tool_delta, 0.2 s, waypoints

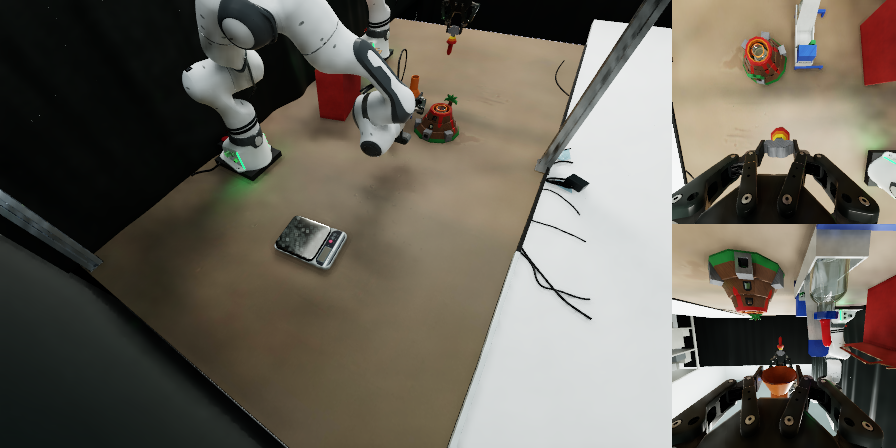R 249 556 1004, 49 0 87, -87 -1 49, 57. L 452 473 1322, 0 100 0, -84 0 54, 49. Camera 771, -5 80 60, 100 6 0

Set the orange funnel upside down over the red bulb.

R497522481508500499460 L500500500500500500460
